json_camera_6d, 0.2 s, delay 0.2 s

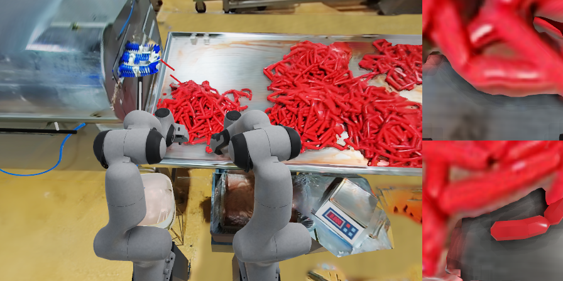R 107 28 1384, 2 51 86, 100 -2 -2, 0. L -219 14 1404, 2 51 86, 100 0 -2, 78. Camera 1242, -2 -52 -85
{"right": {"position": [0.107, 0.028, 1.384], "rotation": [-0.008, -0.863, 0.505, 1.000, -0.018, -0.015], "gripper": 0.000}, "left": {"position": [-0.219, 0.014, 1.404], "rotation": [0.006, -0.861, 0.508, 1.000, -0.005, -0.019], "gripper": 0.078}}

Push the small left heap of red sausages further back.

{"right": {"position": [0.108, 0.032, 1.413], "rotation": [-0.004, -0.918, 0.397, 1.000, -0.012, -0.018], "gripper": 0.000}, "left": {"position": [-0.219, 0.020, 1.435], "rotation": [0.076, -0.912, 0.403, 0.997, 0.058, -0.058], "gripper": 0.078}}
